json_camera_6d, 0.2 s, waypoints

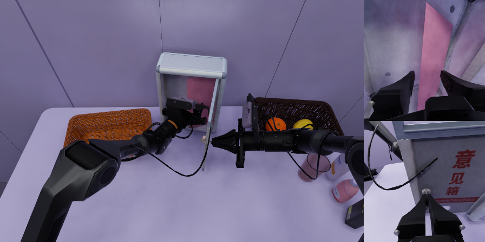R 103 63 671, -93 7 37, 20 -73 65, 4. L 41 -56 810, 50 -55 67, 86 22 -47, 57. Camera 709, 1 -63 -78
{"right": {"position": [0.103, 0.063, 0.671], "rotation": [-0.315, -0.681, -0.661, 0.205, -0.728, 0.654], "gripper": 0.004}, "left": {"position": [0.041, -0.056, 0.810], "rotation": [-0.108, -0.808, -0.579, 0.858, 0.218, -0.465], "gripper": 0.057}}

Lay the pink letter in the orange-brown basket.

{"right": {"position": [0.103, 0.063, 0.671], "rotation": [-0.322, -0.678, -0.661, 0.203, -0.731, 0.651], "gripper": 0.000}, "left": {"position": [0.041, -0.055, 0.811], "rotation": [-0.119, -0.812, -0.571, 0.858, 0.206, -0.471], "gripper": 0.056}}
